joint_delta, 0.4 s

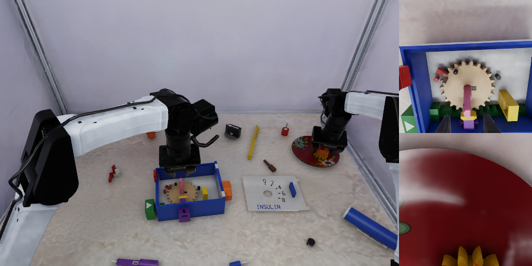R joints -3 134 107 -52 4 14, 494 -421 24, 18 -7 -98, -28 -96 2, 50. L joints -51 128 119 -75 -9 -56, 314 64 118, 18 3 -98, 11 -99 -1, 28. Camera -169 10 665, 77 0 -64, 0 -100 0

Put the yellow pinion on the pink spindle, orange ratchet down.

R500498504495500500490 L500495498502499500501
